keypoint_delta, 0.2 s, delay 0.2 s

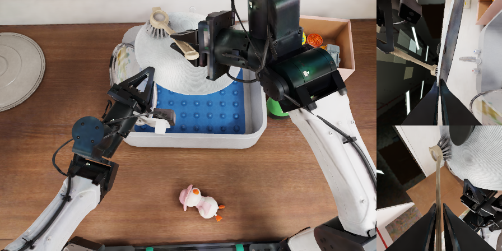R -17 462 339, -85 36 40, 3 78 -63, 14. L -77 574 339, 51 -15 85, 11 99 11, 4. Camera 894, 1 93 36, 100 -1 0

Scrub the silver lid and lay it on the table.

R549506406496514479496492495 L498500501493496502495504503
